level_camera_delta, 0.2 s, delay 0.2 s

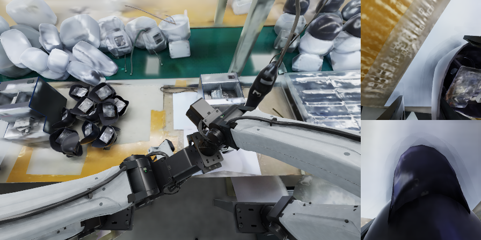R 50 512 112, -26 96 -11, 36 -1 -93, 79. L 15 508 75, 39 89 25, 69 -46 56, 29. Camera 543, -1 90 44, 100 2 0

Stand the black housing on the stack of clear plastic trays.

R499499500501500500494 L497477498501500497501
